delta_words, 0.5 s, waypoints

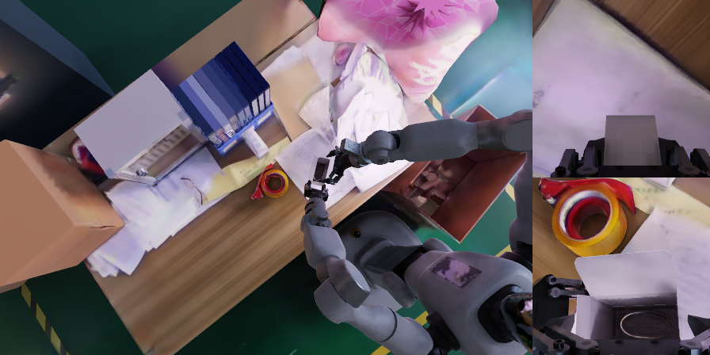R 206 1249 136, -44 89 -12, 24 25 94, 102. L 193 1350 96, 13 83 55, -97 -1 24, 48. Camera 1390, -1 100 8, 100 1 0

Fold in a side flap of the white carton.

R left 4 down 10 near 8 tipaway 11 tipright 2 close 9 L right 0 close 5
